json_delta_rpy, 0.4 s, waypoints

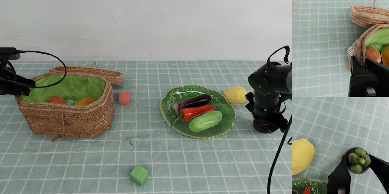R 412 -349 47, 15 -42 -90, -94 -33 -1, 59. L 476 393 118, 51 -4 -86, -6 -100 2, 17. Camera 16 33 517, 74 -2 -68, -2 -100 1

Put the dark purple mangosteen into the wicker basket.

{"right": {"position": {"x": 1.0, "y": 0.4, "z": 73.0}, "rotation": {"roll": 0.4, "pitch": -0.4, "yaw": 0.0}, "grip": 0.50}, "left": {"position": {"x": -83.7, "y": -23.6, "z": 0.3}, "rotation": {"roll": 1.0, "pitch": -1.6, "yaw": 12.6}, "grip": 0.04}}
